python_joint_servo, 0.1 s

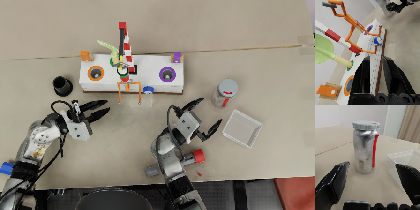R joints -18 0 22 12 9 -1 -76, 325 -194 64, 64 -77 -8, -77 -64 1, 72. L joints -25 47 -19 18 -6 -38 -41, 324 90 101, 48 -85 -21, -69 -22 -69, 19. Camera 79 -54 924, 29 0 -96, 1 -100 0
right.servo_j([-0.323, -0.004, 0.378, 0.210, 0.159, -0.021, -1.334])
right.gripper.move(0.072)
left.servo_j([-0.432, 0.818, -0.330, 0.315, -0.107, -0.660, -0.720])
left.gripper.move(0.019)

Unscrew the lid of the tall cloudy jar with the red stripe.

right.servo_j([-0.327, -0.003, 0.396, 0.210, 0.148, -0.028, -1.320])
right.gripper.move(0.073)
left.gripper.move(0.020)
